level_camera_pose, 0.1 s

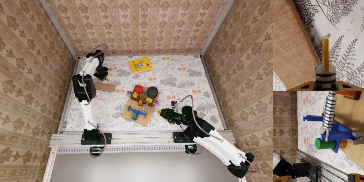R 129 804 288, -84 38 39, 42 91 3, 47. L -278 870 608, 0 100 4, 53 -4 85, 14. Camera 958, -2 87 49, 100 3 0
R532701322416538539542591503047 L430718402500600504553496585014

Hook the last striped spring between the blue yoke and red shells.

R532701322416538539542591503048 L432714395511599501571492570000
